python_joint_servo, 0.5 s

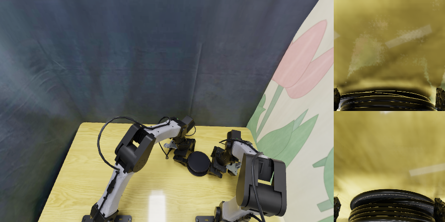R joints -14 87 43 -40 -20 97, 256 -234 21, 18 31 -93, -93 36 -6, 93. L joints -42 131 99 -52 25 -106, 296 -125 15, -21 -38 -90, 89 -46 -1, 93. Camera -116 -5 816, 68 -1 -74, 0 -100 1
right.servo_j([-0.248, 1.525, 0.758, -0.701, -0.354, 1.692])
right.gripper.move(0.093)
left.servo_j([-0.727, 2.280, 1.729, -0.903, 0.429, -1.858])
left.gripper.move(0.093)

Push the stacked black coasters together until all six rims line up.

right.servo_j([-0.250, 1.538, 0.812, -0.800, -0.311, 1.706])
right.gripper.move(0.094)
left.servo_j([-0.720, 2.262, 1.698, -0.900, 0.420, -1.836])
left.gripper.move(0.094)
